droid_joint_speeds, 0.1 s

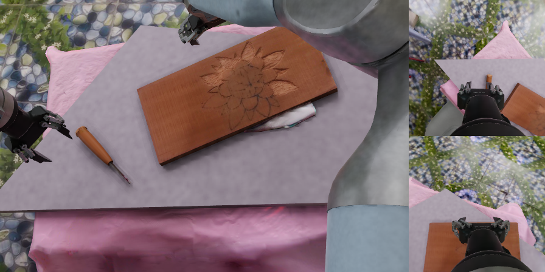R joints 35 79 -94 57 145 -41 32, 668 -48 61, 25 6 -97, 25 -97 0, 104. L joints -8 -34 43 -92 -165 11 -86, 473 295 81, 0 0 -100, 69 -73 0, 58. Camera 115 -209 875, 38 24 -90, -6 -96 -28

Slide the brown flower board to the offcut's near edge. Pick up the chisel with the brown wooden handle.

[-0.11, 0.00, -0.04, -0.01, -0.07, 0.09, -0.05, 0.00, 0.02, -0.22, 0.07, -0.10, 0.10, -0.20, -0.01, 0.45]
